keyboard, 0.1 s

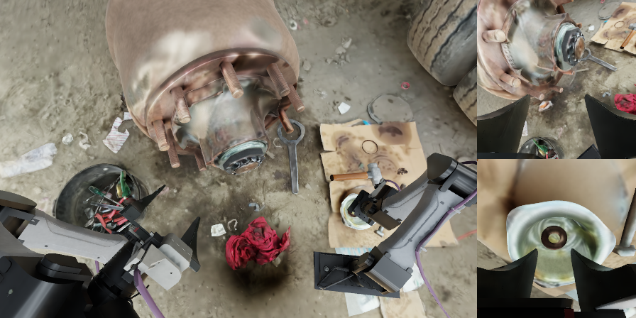R 456 980 110, 22 93 28, 79 0 -61, 52. L -128 409 57, 55 25 79, 65 47 -60, 87. Camera 1042, -4 94 34, 100 4 0

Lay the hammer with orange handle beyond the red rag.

R> r15 w1 z6
